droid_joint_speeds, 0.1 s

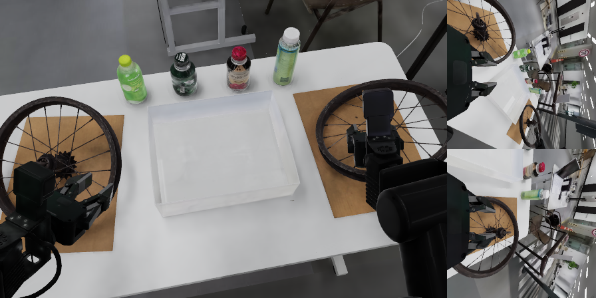R joints -6 -10 2 -120 -12 72 -24, 517 -308 191, 74 -30 -60, -17 -95 26, 51. L joints 16 48 5 -129 42 42 -10, 438 247 232, 72 -45 -53, -54 -84 -1, 41. Camera 142 49 892, 46 -6 -88, -12 -99 0

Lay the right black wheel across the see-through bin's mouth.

[-0.34, 0.04, 0.01, 0.27, 0.09, 0.25, -0.13, 0.53, -0.37, 0.24, -0.11, 0.08, 0.13, 0.25, -0.27, 0.63]
